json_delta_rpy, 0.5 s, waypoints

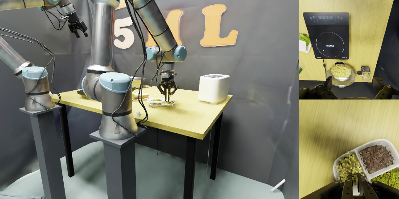R 457 -290 42, 0 0 -100, -25 97 0, 12. L 381 361 424, 49 -2 -87, -1 100 -3, 88. Camera -479 -763 311, 81 52 -25, 54 -84 0

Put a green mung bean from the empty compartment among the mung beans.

{"right": {"position": {"x": 51.9, "y": 37.6, "z": 0.2}, "grip": 0.13}}
